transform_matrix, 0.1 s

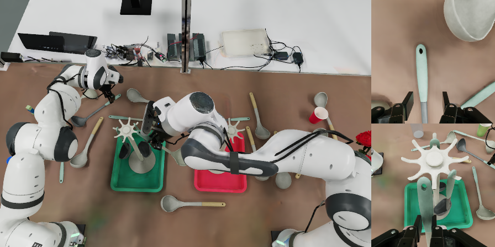R 360 114 388, 2 49 -87, 100 -7 -2, 19. L 721 430 53, -9 5 -99, -72 -69 4, 47. Camera 25 -16 1267, 42 0 -91, 4 -100 2
right matrix: 0.073 0.997 0.018 0.360 0.868 -0.072 0.491 0.114 0.491 -0.020 -0.871 0.388; gripper: 0.019
left matrix: 0.688 -0.720 -0.093 0.721 -0.719 -0.694 0.046 0.430 -0.098 0.035 -0.995 0.053; gripper: 0.047

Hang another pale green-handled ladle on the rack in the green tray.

right matrix: 0.101 0.994 0.050 0.369 0.866 -0.113 0.487 0.109 0.490 -0.006 -0.872 0.384; gripper: 0.000
left matrix: 0.698 -0.708 -0.104 0.730 -0.701 -0.706 0.101 0.437 -0.145 0.003 -0.989 0.049; gripper: 0.048
